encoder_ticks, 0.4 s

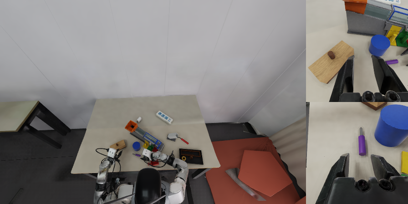R joints -57 -30 69 3 51 22 14, 261 91 29, 15 81 -57, 98 -20 -2, 34. L joints 13 54 41 -30 -52 58 -29, 268 253 136, 81 -32 -49, -36 -93 2, 27. Camera -47 -39 1093, 65 4 -76, 3 -100 -3
1405,1709,2835,2086,2627,2299,2204,34,2201,2660,2515,1704,1458,2706,1723,27

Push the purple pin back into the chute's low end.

1394,1716,2831,2106,2624,2296,2213,33,2201,2660,2515,1704,1458,2706,1723,28
